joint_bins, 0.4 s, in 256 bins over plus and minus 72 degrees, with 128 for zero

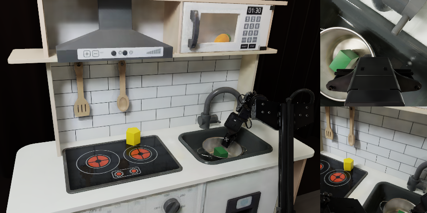R joints -32 34 -21 22 77 -70, 387 -181 -23, 20 29 -94, 55 -83 -14, 7. Camera -199 332 394, 84 -39 -37, -41 -91 4

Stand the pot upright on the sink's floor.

128 128 128 128 128 128 133
